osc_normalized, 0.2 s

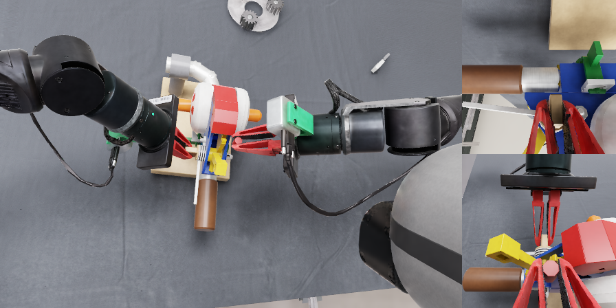R 328 49 234, 14 84 -52, 99 -15 4, 10. L 340 124 169, -9 -62 -78, 99 -15 0, 9. Camera 153 198 700, 31 -25 -92, -10 -97 24

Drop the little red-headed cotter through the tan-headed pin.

[0.007, -0.007, -0.015, 0.000, 0.000, 0.000, 1.00, 0.000, 0.000, 0.000, 0.000, 0.000, 0.000, 1.00]
